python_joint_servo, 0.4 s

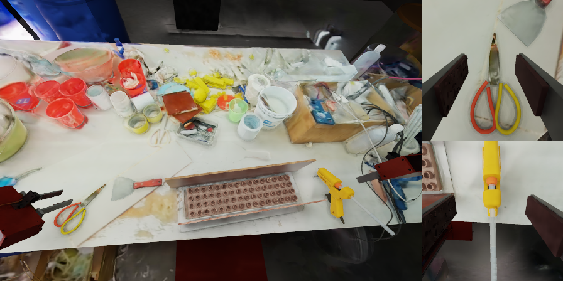R joints 15 38 10 -90 99 111 37, 355 -445 238, 0 -1 -100, 5 -100 1, 68. L joints 27 1 -34 -100 -105 71 30, 359 591 130, 39 -31 -86, -63 -77 -1, 45. Camera 257 136 739, 45 -9 -89, -6 -100 7
right.servo_j([0.256, 0.661, 0.168, -1.573, 1.736, 1.945, 0.652])
right.gripper.move(0.068)
left.servo_j([0.475, 0.023, -0.599, -1.738, -1.828, 1.231, 0.525])
left.gripper.move(0.045)

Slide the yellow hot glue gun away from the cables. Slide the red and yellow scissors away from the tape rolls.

right.servo_j([0.272, 0.676, 0.177, -1.547, 1.742, 1.969, 0.643])
left.servo_j([0.475, 0.024, -0.599, -1.737, -1.827, 1.232, 0.525])
